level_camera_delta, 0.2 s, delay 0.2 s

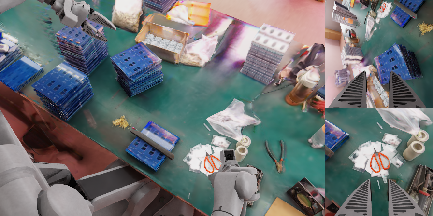R 214 1010 397, -2 91 41, 100 1 3, 44. L -229 740 923, 74 67 2, -66 73 -19, 58. Camera 1089, 0 81 58, 100 0 0

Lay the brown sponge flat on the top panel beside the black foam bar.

R526509484499506499501 L500500500500500500502
